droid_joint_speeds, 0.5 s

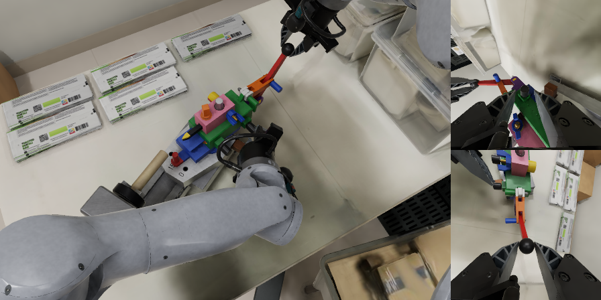R joints 27 -64 -94 -53 77 -36 50, 547 -352 195, 20 27 -94, 95 18 26, 27. L joints 16 -92 24 -88 28 55 -30, 442 -210 116, 75 -41 -52, -17 65 -74, 33. Camera 117 23 809, 41 -21 -89, -47 -89 0

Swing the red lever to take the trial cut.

[0.00, 0.00, 0.00, 0.00, 0.00, 0.00, 0.00, 1.00, 0.10, 0.01, -0.09, 0.09, 0.16, -0.10, -0.07, 0.59]
